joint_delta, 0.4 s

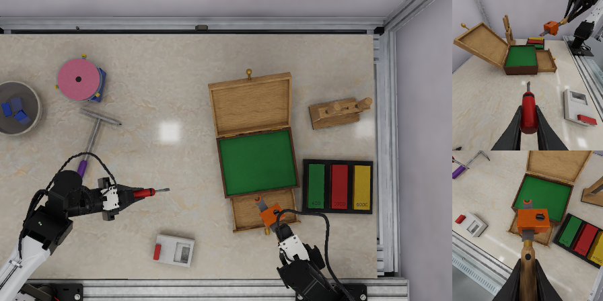R joints 47 54 58 -61 7 16, 178 -243 211, 46 31 -83, 49 -87 -6, 20. L joints -27 89 56 -8 47 32, 297 112 178, 13 -89 -44, -99 -15 0, 19. Camera 355 -94 1230, 5 -1 -100, 0 -100 1

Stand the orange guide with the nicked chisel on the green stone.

R378493503470519519480 L500500500500500500481
